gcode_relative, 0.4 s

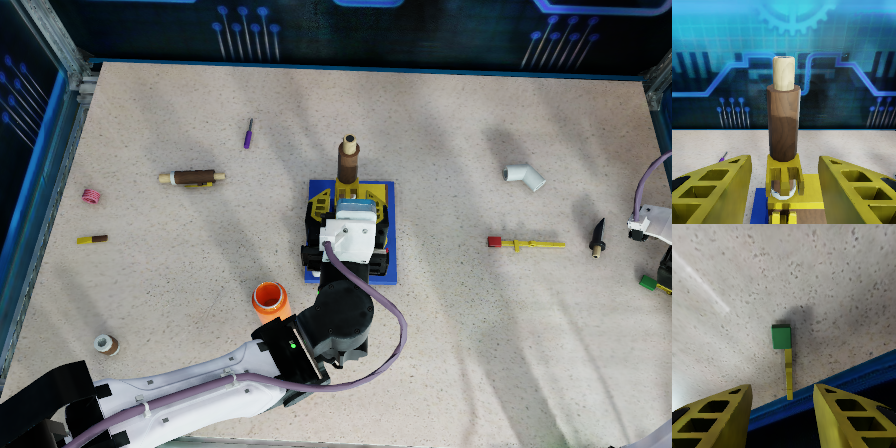R 330 -486 70, -7 -10 -99, 83 -56 0, 39. L 338 27 252, 100 -1 0, -1 -100 0, 42. Camera 34 34 826, 43 1 -90, 4 -100 1

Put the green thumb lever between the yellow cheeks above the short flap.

T1 G91 G1 X-0.1 Y0.6 Z-11.6 A0.1 B0.0 C0.1 S38.6
T2 G91 G1 X0.0 Y0.0 Z0.0 A0.0 B0.0 C0.0 S42.8
